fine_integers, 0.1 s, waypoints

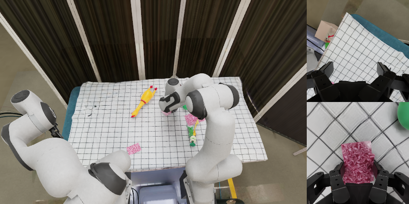R 510 -109 15, 1 0 -100, -68 -73 -1, 55. L 210 521 315, 0 0 -100, 84 54 0, 85. Camera -198 30 1210, 54 -1 -84, -3 -100 0
51013,-10853,1522,-29193,11461,-111,5493,21042,52067,31532,-15035,-27570,63,8495

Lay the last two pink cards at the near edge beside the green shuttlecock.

50676,-10934,1633,-29164,11531,23,3467,21029,52077,31546,-14977,-27571,75,8500
